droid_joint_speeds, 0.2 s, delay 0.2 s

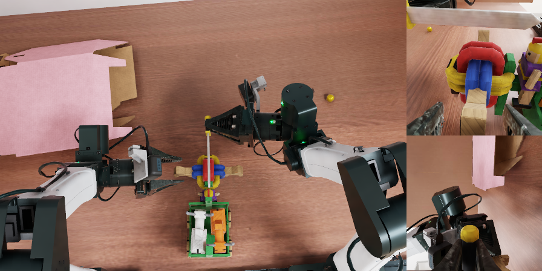R joints 14 103 37 47 -64 71, 323 -7 158, 17 97 -15, 0 -15 -99, 10. L joints -3 95 33 -9 75 71, 241 75 112, 3 -97 -24, -100 -3 -1, 44. Camera 38 20 909, 33 -1 -94, -7 -100 -1

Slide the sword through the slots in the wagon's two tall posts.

[0.01, -0.04, -0.06, 0.05, 0.07, 0.03, 1.00, 0.00, 0.00, 0.00, 0.00, 0.00, 0.00, 1.00]
